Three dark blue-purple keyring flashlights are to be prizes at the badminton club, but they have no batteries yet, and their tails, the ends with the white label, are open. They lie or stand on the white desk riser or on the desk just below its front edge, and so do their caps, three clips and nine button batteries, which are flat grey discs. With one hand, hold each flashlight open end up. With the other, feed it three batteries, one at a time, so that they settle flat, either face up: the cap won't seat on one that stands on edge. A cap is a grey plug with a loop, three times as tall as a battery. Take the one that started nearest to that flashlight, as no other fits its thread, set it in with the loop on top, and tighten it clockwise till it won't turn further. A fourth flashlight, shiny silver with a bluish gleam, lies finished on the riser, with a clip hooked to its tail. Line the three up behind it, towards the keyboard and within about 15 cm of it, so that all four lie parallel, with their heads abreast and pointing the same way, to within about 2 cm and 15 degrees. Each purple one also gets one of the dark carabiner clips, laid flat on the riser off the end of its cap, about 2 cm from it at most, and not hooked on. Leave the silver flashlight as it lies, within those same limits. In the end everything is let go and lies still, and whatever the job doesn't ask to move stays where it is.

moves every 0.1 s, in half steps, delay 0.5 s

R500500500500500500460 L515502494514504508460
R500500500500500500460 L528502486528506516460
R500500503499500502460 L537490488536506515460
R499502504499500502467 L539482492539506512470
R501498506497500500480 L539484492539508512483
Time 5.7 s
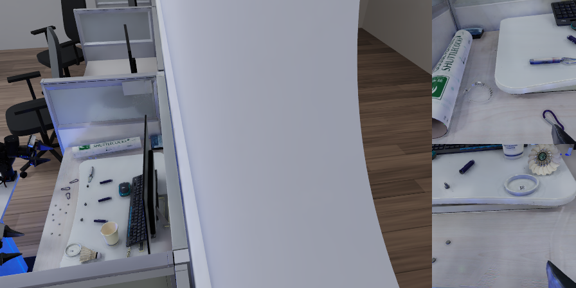C537 R303801475589534531528514405088 L283794615596522518517507402088

R501496506498500499492 L537486491537510514494
R502494507500500500500 L537488491537510514500
R503492510499500502500 L539490489539512515500
R501492511497500500500 L539490489538512516500
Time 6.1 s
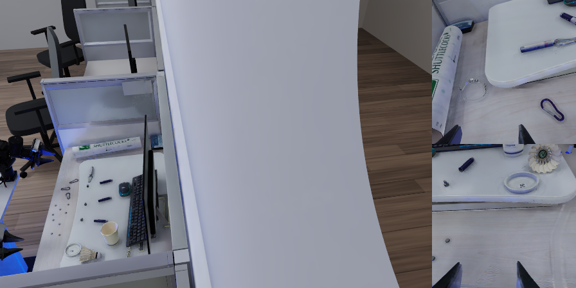C537 R303802476588535531528514405029 L289797611593533516508526404030

R503490512497500500500 L540490488536514515500
R503492512496500502500 L539492489535514517500
R503490515496500502500 L539494489537514518500
R502492517496500502500 L537496488537516518500
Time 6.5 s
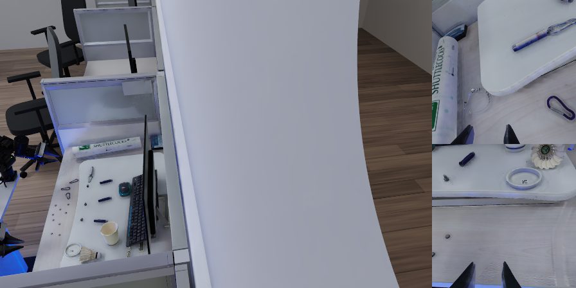C537 R302803477587538531528512405021 L296797608590541517495548412024

R504492518498500503500 L534500488535518520500
R503494520496500505500 L534500488534518521500
R503494522495500504500 L537498488534518521500
R505494524494500505500 L535500487534520521500
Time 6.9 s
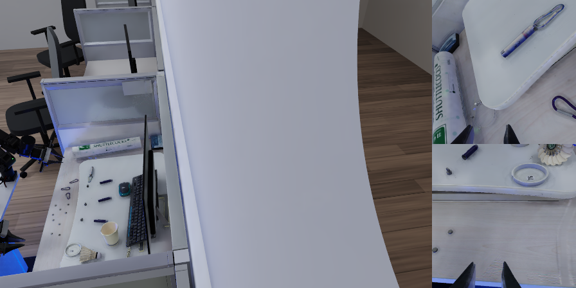C537 R302803480586542530529509405021 L304796605586548517479565427024

R505494526492500507500 L534502488533520520500
R504494528492498507500 L534502488533522520500
R502496530492498507500 L534500488533522520500
R503498532491498508500 L534500486533524520500
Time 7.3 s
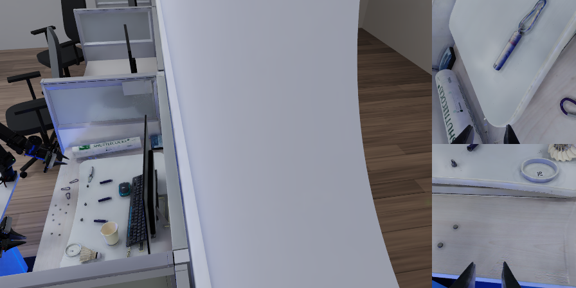C537 R302804483583547529530505405021 L311796601581555517461574445024

R503498532490498510500 L534502486531524522500
R502500534489498511500 L533502487531526522500
R500504536489496511500 L533502487531526522500
R499506537487496513500 L532504484529528522500
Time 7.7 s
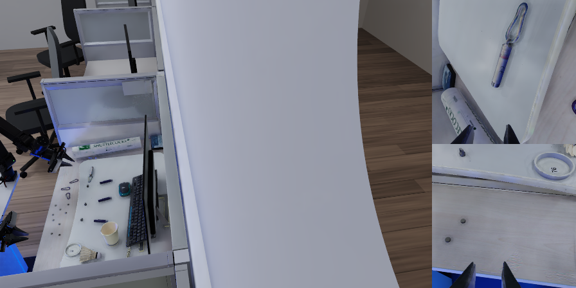C537 R302805489579554528533501405021 L318797598576562518445577467024

R499504537486496515500 L532504484527528523500
R498504539486494515500 L532504484527530523500
R497508540485494516500 L531504483526530522500
R497510543484492518500 L529504485526530522500
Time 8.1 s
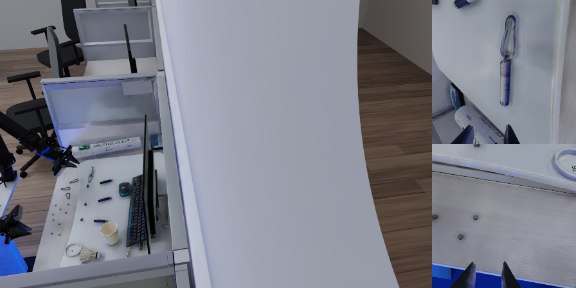C537 R302805496574562526536496407021 L326797595571568518432573491024

R495510546484490518500 L529504485526532522500
R493510548485490519500 L529504485524532521500
R492510550484490521500 L531504483523532523500
R494512551483488522500 L531504483523534523500
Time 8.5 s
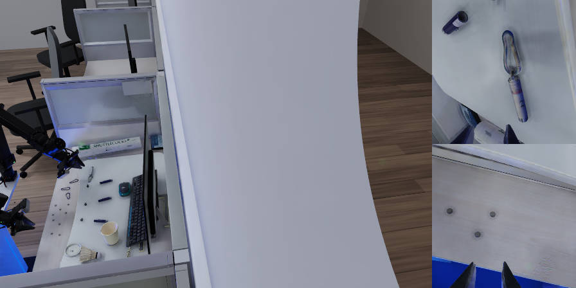C537 R302806504566571522541491409021 L333798591564575517423562516024

R493512552482486524500 L529504485523534523500
R491512554482486524500 L527504485522534524500
R489512554482484524500 L528504483522534524500
R489514554482482527500 L527504485520536523500
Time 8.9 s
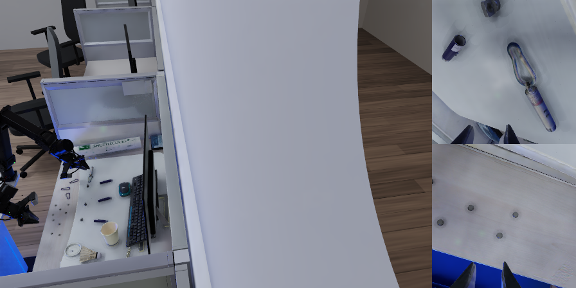C537 R303808513556581519548487413021 L340799588557580517421548539024

R487514556481482528500 L525506484520538523500
R488514559481482528500 L525508487519538525500
R486514557482480529500 L525510487517536523500
R486514555482480529500 L522514491517536523500
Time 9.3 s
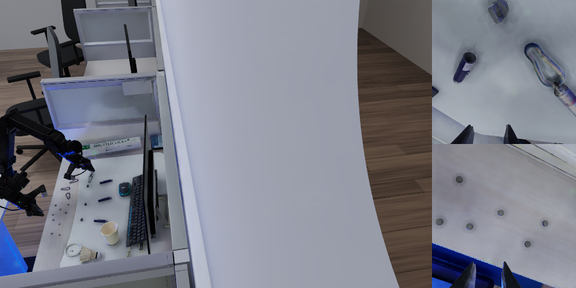C537 R303810525542590514556486418021 L347799585550585516427532560024

R485512549484482528500 L519514495514532521500
R486510532486486522500 L510512497511524519500
R486512522488488519500 L504512501509520514500
R487512520491488516500 L502512501507518513500
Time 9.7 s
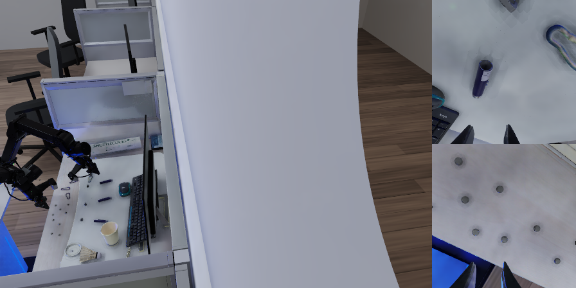C537 R303812538525596509567490426021 L354800581543589515440516578024

R488512519493490515500 L503510502507516510500
R487508513493490512500 L500510503506514509500
R488506509494492511500 L498506503504510508500
R491508506494494511500 L496502505502506507500
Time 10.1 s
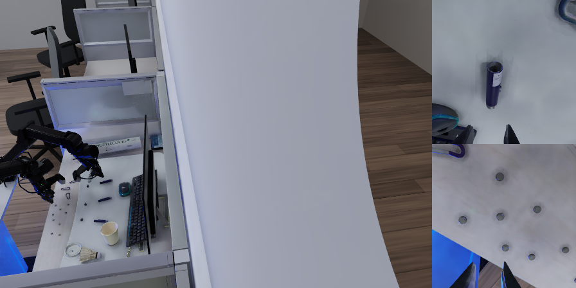C537 R302814547511599503574494433021 L359803579536592515453505588024

R491510506496494509500 L494500505
R490510503496494509500 L492500504
R492510504496494509500 L495500504
R492508501496496509500 L495500504
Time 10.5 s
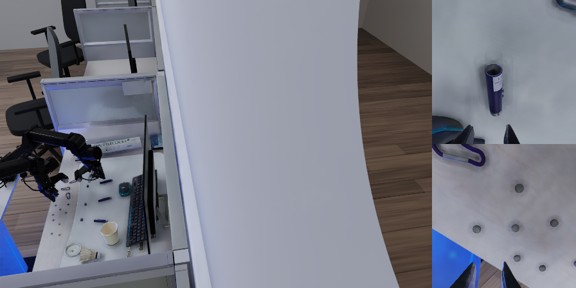C537 R302816550504600501577497437021 L360805579534593514460501592024

R491504498496498505500 L496500502
R491498496
R492498497
R492498497
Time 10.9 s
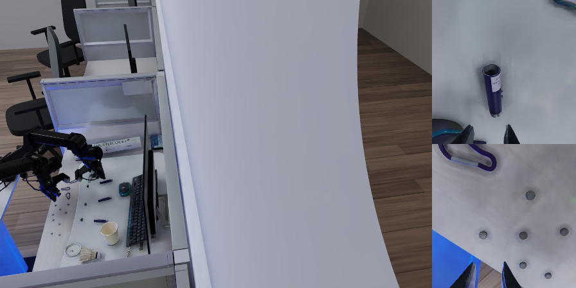C537 R302818552500600500579500439021 L360805579533593514461500592024

R492498497
R494498498
R496498499
hold
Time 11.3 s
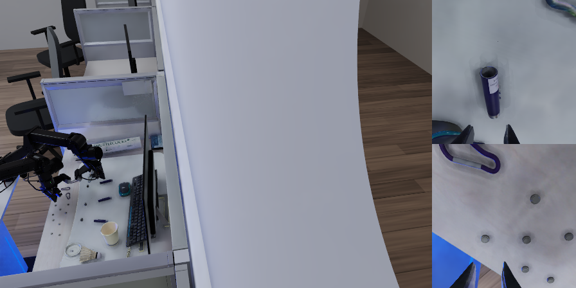C537 R301819552499600499580500440021 L359805579532594514461499592024

hold
hold
R499514504 L508514503501504498500
R498528506 L515524504501506496500
R500536507 L520522503499508494500
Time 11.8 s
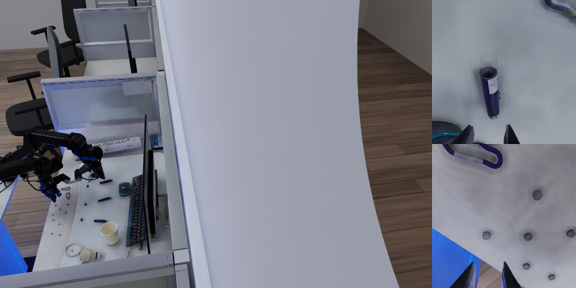C537 R301819552498600498580500440021 L359805579532594514461499592024

R498534506 L522508504499508492500
R499520504 L514498501500506493500
R500518503 L510500500
R502520501 L508500499
R500522500 L508504499
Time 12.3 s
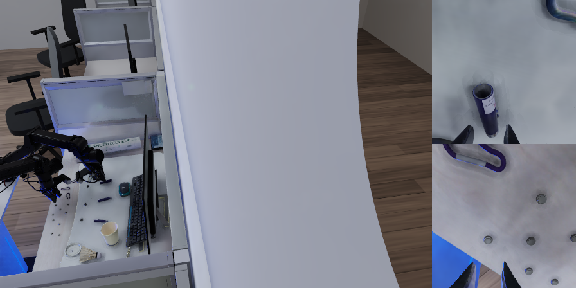C537 R300822553498600498580501440021 L361811580532594514464498593024

R500520500 L507504500
R500520500 L504506501
R500520500 L504510501
R500514500 L504504501
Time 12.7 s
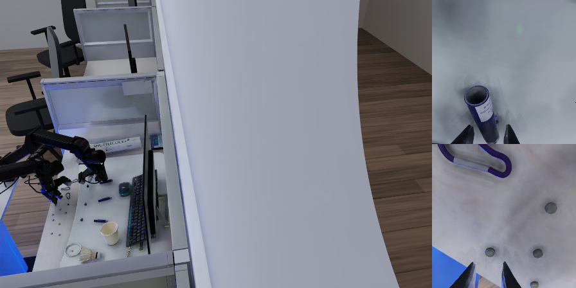C537 R300825553498600498580501440021 L362812580534593513467499594024

R502508501
R500506500
R500506500
R500506500
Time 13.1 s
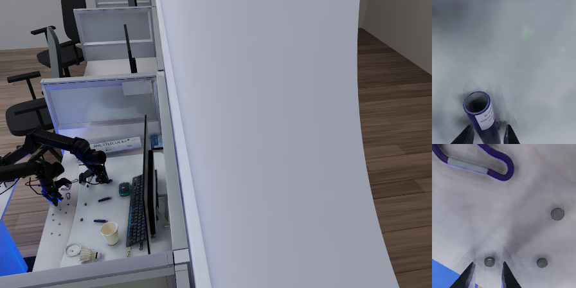C537 R300828553498600498580501440021 L363814580534593513467499594024

R500506500
R502506501
R502506501
R500504500
R502504501
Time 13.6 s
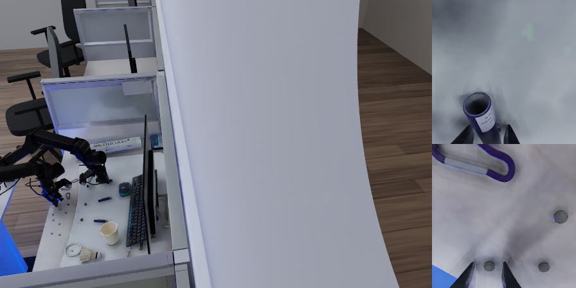C537 R300828553498600498580501440021 L363814580535593513467499594024

R502504501
R502504501500500500479 L499500502500500500476
R502504501500500500479 L500500500500500500476
R501504496497500500492 L501500496497500500489
R501502496497500500494 L498500496499500502490
R501504496497500500494 L500500497500500500490
R501504496497500500494
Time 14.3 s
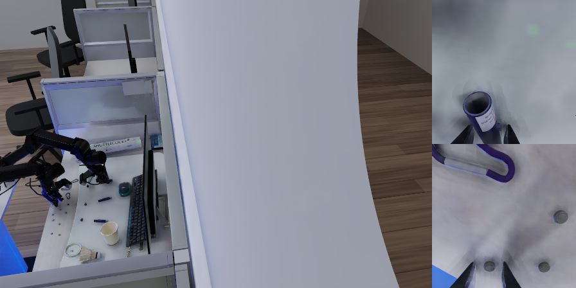C537 R300828554498600499580501440008 L363814581535593514466499594012

R501490496 L500494500
R501480496 L500486500
R505456481498506499494 L489488504500486500490
R510432467500512500494 L478494509500470503490
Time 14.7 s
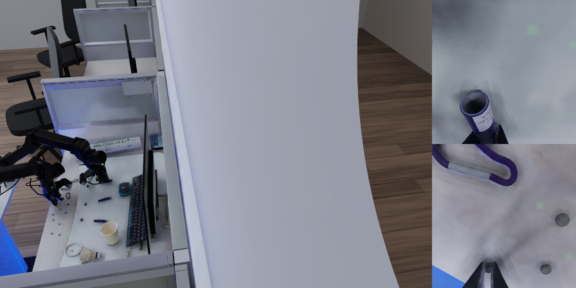C537 R300828554498600499580501440007 L363813581535593513467500594012

R508442473500510500494 L481496508500476503490
R512450461500510500494 L484492508500478500490
R513456444500512500494 L484494508501476498490
R515446434500516500494 L480492510501474498490
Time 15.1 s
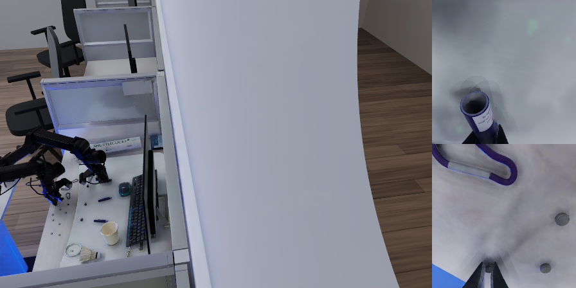C537 R300827553497600498580501439007 L363813580535593513465500594012

R513458457501510498494 L485488506501484498490
R510464457500510500494 L487488507501482498490
R510462444500512500494 L484488508501478498490
R518450431500516500494 L480490510501474498490
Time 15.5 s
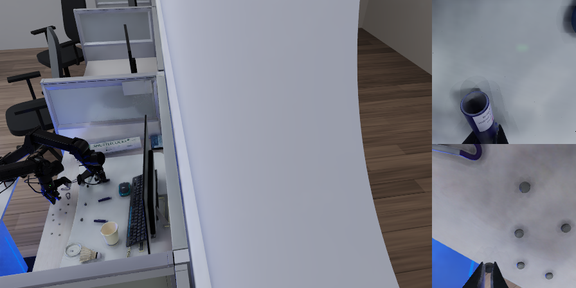C537 R302819546497600498575501434007 L359814582530593519451499587012

R512460454501510498494 L487488507501482498490
R508464456500508500494 L487488507502482497490
R509462446500510500494 L484488508502478497490
R515452431500514500494 L481488508501474496490
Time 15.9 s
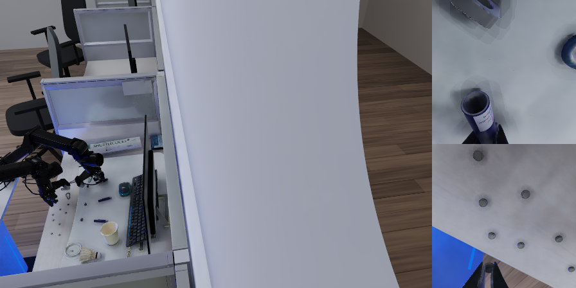C537 R305813537497600498569501428007 L357813582528593523441498581012

R510464454500508500494 L487490507501482496490
R506468456499506502494 L494492505501490498490
R505468454499508502494 L499494504
R509462449500510500494 L499496504
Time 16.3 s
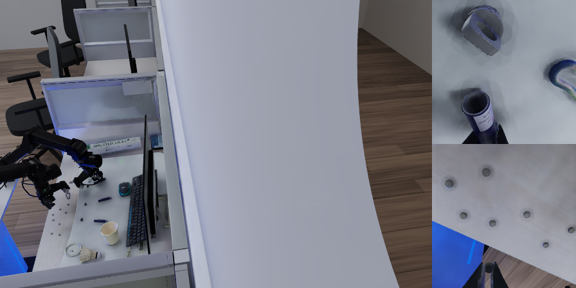C537 R308807528497600499563501422007 L354813583525593527431498573012

R506466456500506500494 L498500503
R499478474
R497482478500502500494 L500498503
R500480477 L503496502
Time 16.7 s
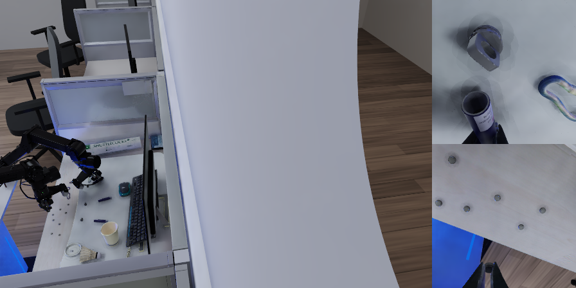C537 R311802519497600499557501418007 L353813584524593528426499567012

R500478477500502500494 L502498501
R499480479
R499480482500502500494
R501478483 L500500503
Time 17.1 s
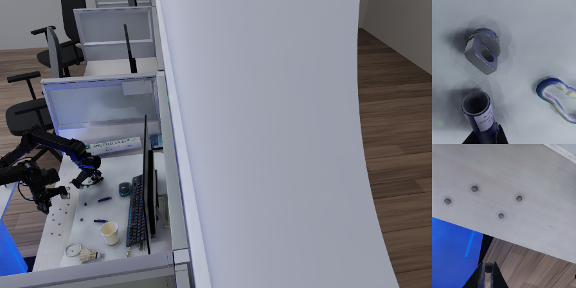C537 R313799514497600499553501415007 L352813584523593528426498567012

R499482489
R496484492
R495486496 L500498500501500498514
R495486496 L500498500501500498512
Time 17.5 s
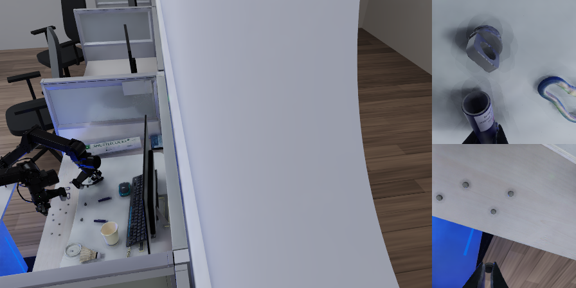C537 R314797511497600499551501414007 L352813584524593529426498567011

R495486496 L500498500498500499508
R495488496
R497490498
R498496499
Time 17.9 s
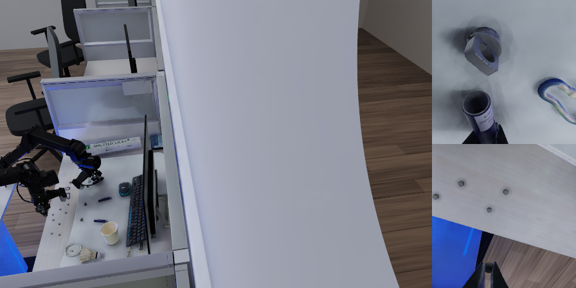C537 R314797509497600499551501414007 L352814584524593529426498567013

L500500500486502505500
L500500500474502508500
L500498500467504510500
L497500500466504512500
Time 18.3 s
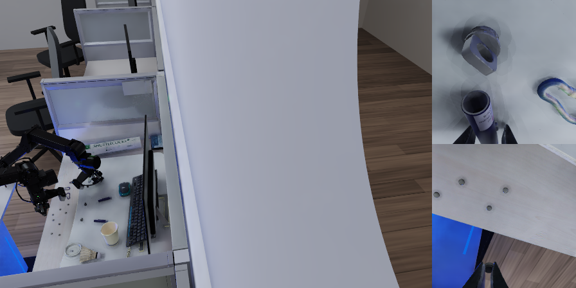C537 R314795509497600499551501414007 L352814584524593529426498567022

L495504496463506512500
L493510492463506515500
L495514494476504512500
L493516492491504508500
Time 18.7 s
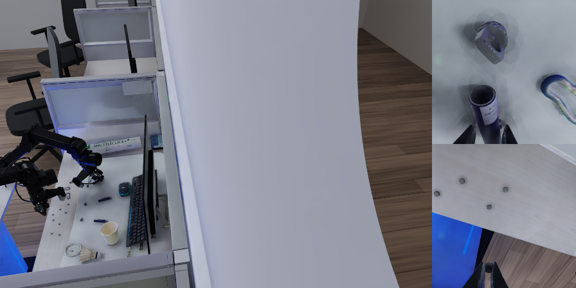C537 R314795509497600499551501414007 L353813584522596517425505566022

L494514491496504505500
L498512493
L498510496
L497510498
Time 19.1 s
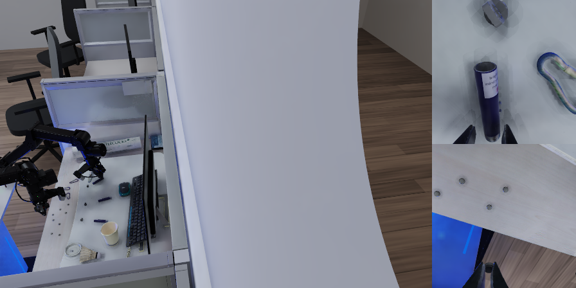C537 R314795509497600499551501414007 L353812585516599496425515565022

L497510498
L497510498
L498508499
L498506499
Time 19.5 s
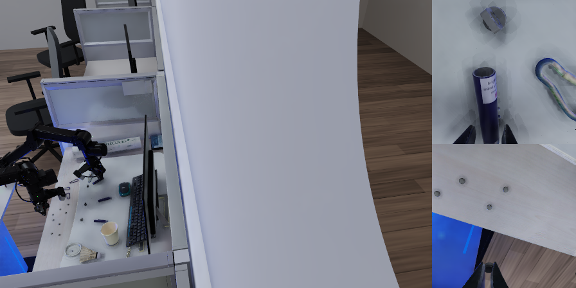C537 R314795509497600499551501414007 L353812584516599495426515566022

hold
hold
hold
L500502500
L500506500
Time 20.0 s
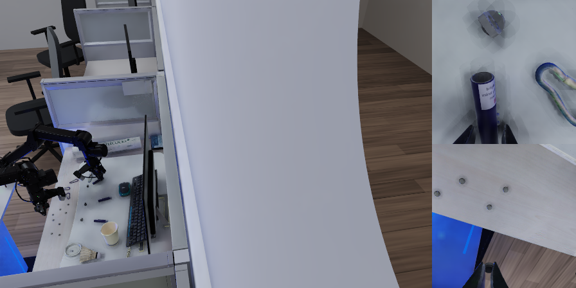C537 R314795509497600499551501414007 L352813584514599494426514566022

L500504500
hold
L500504500
L500504500
L500504500
hold
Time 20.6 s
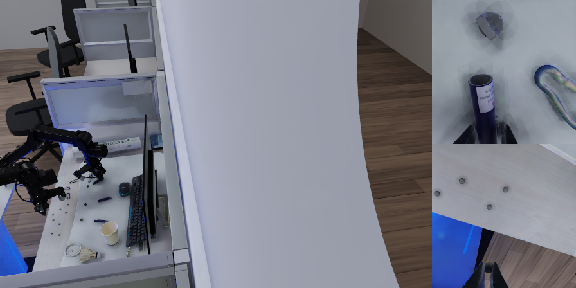C537 R314795509497600499551501414007 L352813584514599494426514566022

hold
hold
L500502500
L500500500
